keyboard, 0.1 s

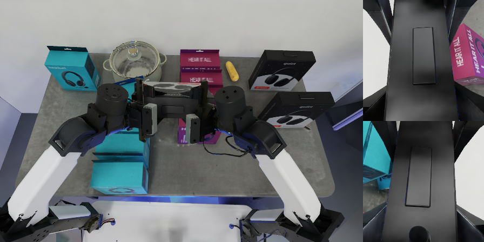R 24 525 308, -65 50 57, -1 -76 65, 62. L -33 524 307, 67 49 56, -1 75 -66, 62. Camera 945, 3 90 44, 100 -4 0

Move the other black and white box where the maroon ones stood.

R> a2 w1 x41 L> x40
